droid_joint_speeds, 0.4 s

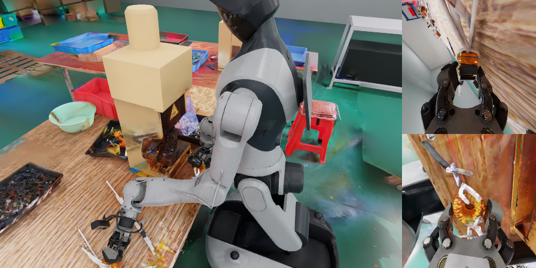R joints -89 -75 42 -107 -87 -24 73, 201 21 25, 10 32 -94, 96 -27 1, 74. L joints 75 -80 -97 -68 141 0 -77, 317 573 59, -6 86 -50, -12 -50 -85, 39. Camera -109 819 951, 28 -73 -63, -93 -37 1

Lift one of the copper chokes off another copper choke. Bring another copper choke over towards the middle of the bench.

[0.01, 0.00, 0.00, 0.00, 0.00, 0.00, -0.01, 0.18, -0.01, -0.04, -0.06, 0.00, 0.07, -0.04, 0.02, 0.55]
